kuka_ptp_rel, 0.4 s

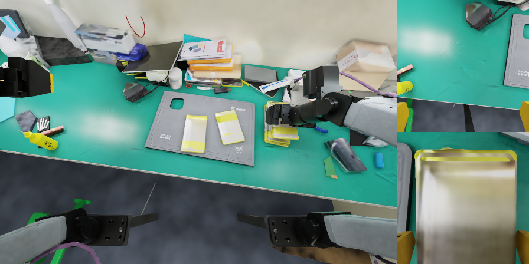R joints 3 88 52 -29 2 6, 345 -299 74, 42 -2 -91, -6 -100 0, 84. L joints 12 76 97 -82 7 11, 276 347 313, 49 -3 -87, -2 -100 2, 92. Camera 58 1 552, 43 0 -90, 1 -100 0

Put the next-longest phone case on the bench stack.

R: PTP_REL {A1 0.10, A2 3.05, A3 -0.72, A4 -1.24, A5 0.40, A6 0.34}
R: GRIP(72.4)
L: GRIP(93.0)
